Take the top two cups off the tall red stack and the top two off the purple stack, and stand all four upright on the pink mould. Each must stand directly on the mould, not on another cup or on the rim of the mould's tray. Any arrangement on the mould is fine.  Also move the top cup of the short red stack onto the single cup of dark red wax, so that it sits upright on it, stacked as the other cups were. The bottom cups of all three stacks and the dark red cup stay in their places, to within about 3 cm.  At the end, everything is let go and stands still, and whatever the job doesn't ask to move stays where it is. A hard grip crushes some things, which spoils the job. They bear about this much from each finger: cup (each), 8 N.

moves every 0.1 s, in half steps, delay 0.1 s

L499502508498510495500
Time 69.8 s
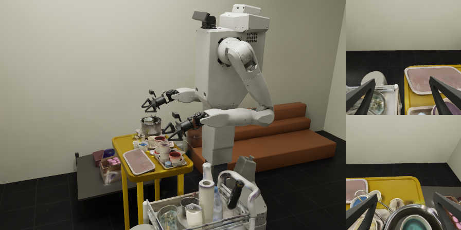C520 R446680766412536470467500595089e598669813 L486678647412534466465501594089e634670707

L501506518495520487500
L499508526489534480500
L500508529486542476500
L499508537483554468500
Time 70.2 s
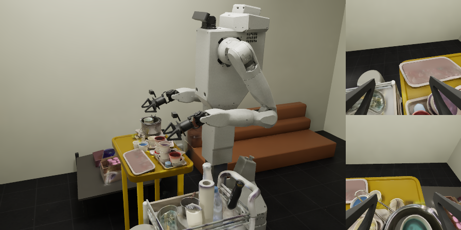C520 R446680766412536470467500595089e598669813 L486681652412542480480506598089e636670698

L498508543479562464500e502476306
L497510551477572459500e481464274
L498514558474582451500e455448243
L501516562472590446500e426430217
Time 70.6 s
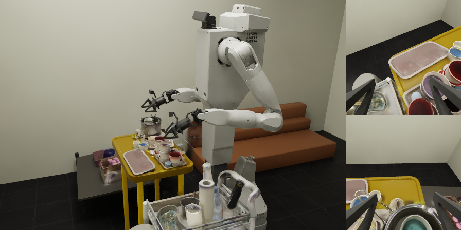C520 R446680766412536470467500595089e598669813 L485682659416554500509513599089e637668675

L504518565468600440500e389410196
L506522569465608432500e352388186
L512526567461616426500e314372186
L517534556456620423500e288362205
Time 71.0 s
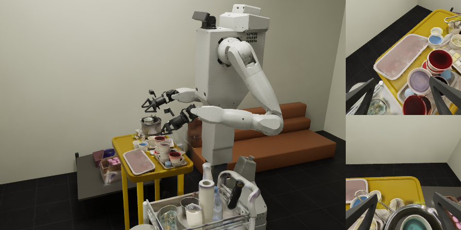C520 R446680766412536470467500595089e598669813 L483682671427565521541516590089e629664653

L524540544453622420500e269356229
L530548527451618419500e268358260
L534556511451616419500e269362287
L539558491451606423500e288370313
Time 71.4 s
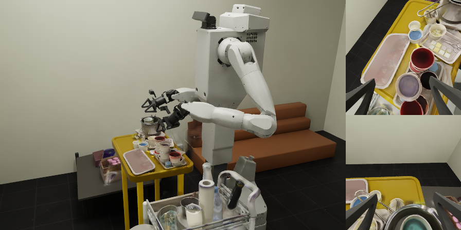C520 R446680766412536470467500595089e598669813 L481683682444574536567515573089e616660636

L541560472451596428500e307378334
L539554458454582436500e336388358
L537548447457568444500e363400381
L533540440462554452500e387412401
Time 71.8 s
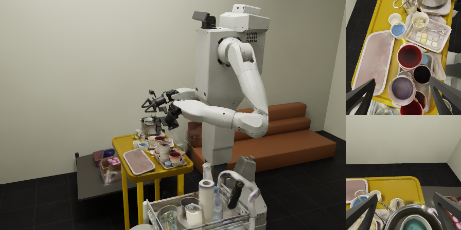C520 R446680766412536470467500595089e598669813 L482688687464584541584510554089e603655626

L527530440469542462500e411424420
L519520443474530471500e434440437
L510510449480520480500e456454456
L501500463489510491500e477472474
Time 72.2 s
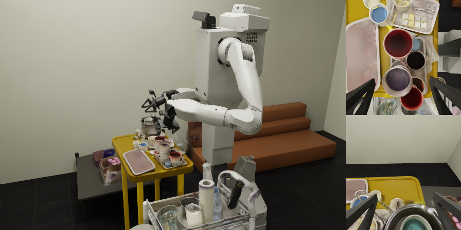C520 R446680766412536470467500595089e598669813 L486692683486592536593501536089e592648617

L494494480
L499498493
L507504499
L505504498
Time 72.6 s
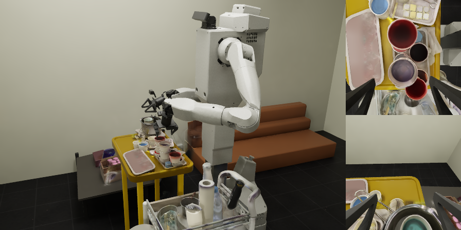C520 R446680766412536470467500595089e598669813 L484691679487594532594501534089e589645614

L503502497
hold
hold
hold
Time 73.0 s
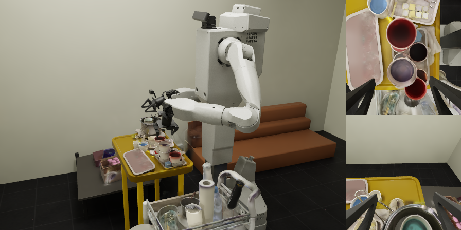C520 R446680766412536470467500595089e598669813 L485692679488594532594500534089e589645614

hold
L499516502
L498530504
L499546506
L500558509
L501558512
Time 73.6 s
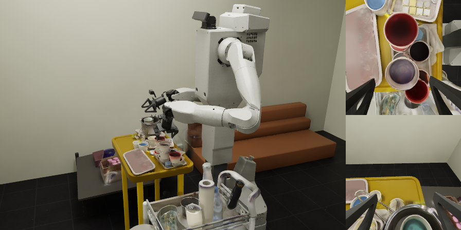C520 R446680766412536470467500595089e598669813 L485697678488594532594500534089e590646616

L500554511
L497542507e506526527
L495532506e506524525
L499522508502498501485
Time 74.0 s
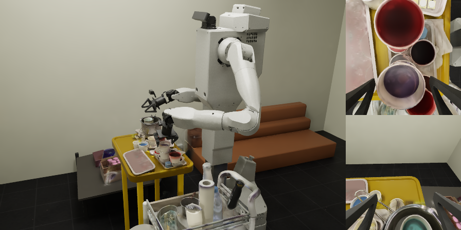C520 R446680766412536470467500595089e598669813 L485707679488594532594500534089e591650619

L499514506500498500485
L499506502500500500493
L496502500
L496500500
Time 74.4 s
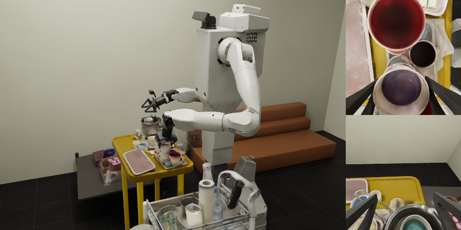C520 R446680766412536470467500595089e598669813 L485710680489594533594499534074e592652621

L496498500
L497498503499500502495
L497500503500500500495
L496500500
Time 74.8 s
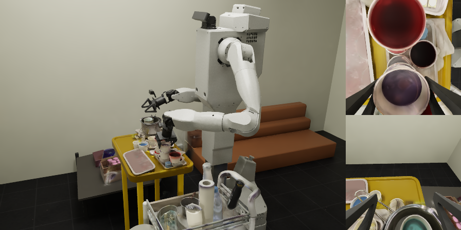C520 R446680766412536470467500595089e598669813 L485710680489594533594500534071e592652621

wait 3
L500488500
L500476500
L491464491
L478454486
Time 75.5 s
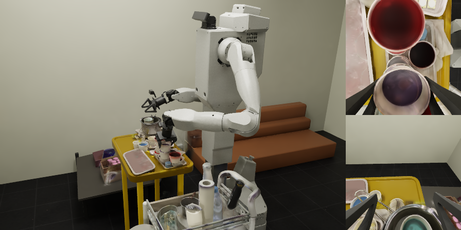C520 R446680766412536470467500595089e598669813 L486709681490594533594498534070e591652621

L449466462
L430484446
L416498438e448504509
L413500441e442506516
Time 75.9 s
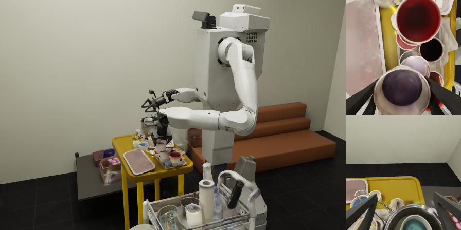C520 R446680766412536470467500595089e598669813 L477705673490594532594498534070e585650620

L413500445
L414498444
L417502445
L420504449
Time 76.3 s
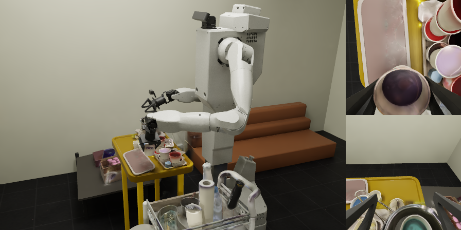C520 R446680766412536470467500595089e598669813 L461707662489594533594499534070e573651623

L441520465
L460532477
L482534492
L493530501
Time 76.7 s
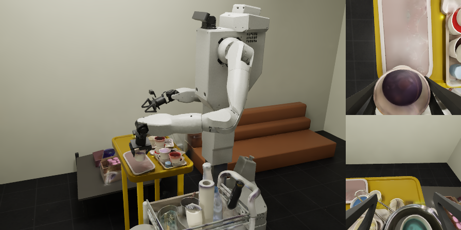C520 R446680766412536470467500595089e598669813 L450711654489594532594499535070e564651626

L499520502
L497512501
L500506500
hold
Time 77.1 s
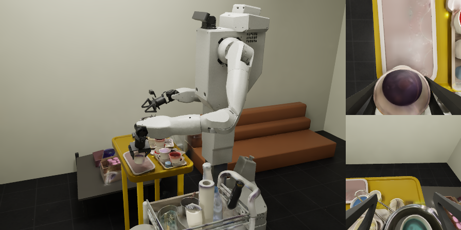C520 R446680766412536470467500595089e598669813 L449714654489594533594499534070e563652627

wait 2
L502514501499500502500
L500528500
L504538502
L503542503
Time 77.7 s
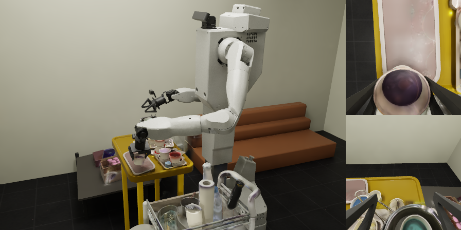C520 R446680766412536470467500595089e598669813 L449718654487594532594501534070e563652628

L500532504
L498522504
L498514499
L498508499
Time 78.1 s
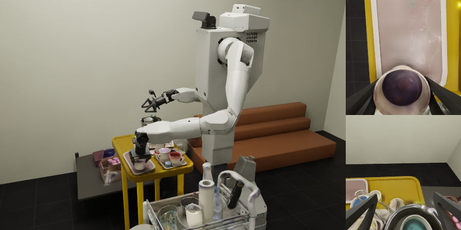C520 R446680766412536470467500595089e598669813 L449724654488594532594500535070e562654630

L498502499499500502513
L499498502499500502513
L502498501500500500507
hold
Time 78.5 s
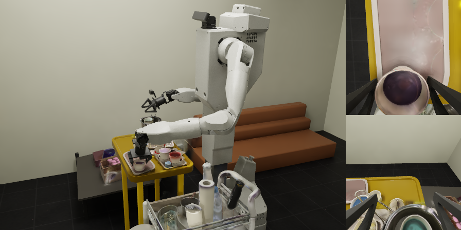C520 R446680766412536470467500595089e598669813 L449725654487594532594501534082e562654631

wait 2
L500478500
L500458500
L499426502
L498406495
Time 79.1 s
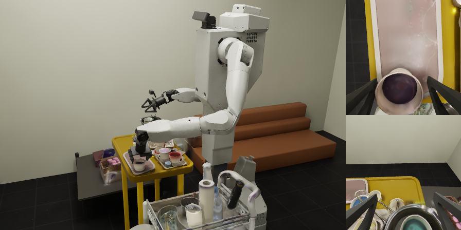C520 R446680766412536470467500595089e598669813 L450721656488594532594500534082e563653629

L512392517499500502508
L522384538498500504508
L545412575
L559444597
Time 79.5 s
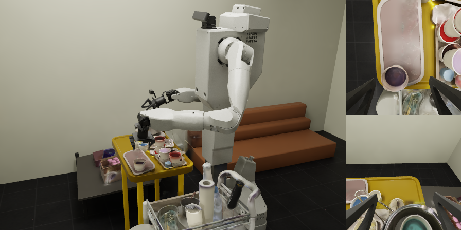C520 R446680766412536470467500595089e598669813 L453700661487594531594502535089e567650624

L572478609
L581502618
L576508609502502496500
L562502596e529534533
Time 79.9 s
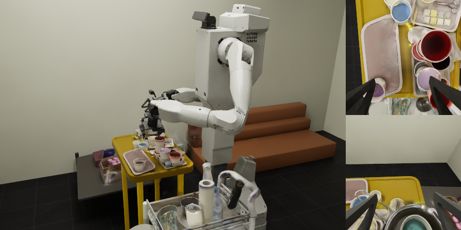C520 R446680766412536470467500595089e598669813 L467695682488594532594501534089e573652624

L546500578e523534537
L540504568
L531512549
L519518531
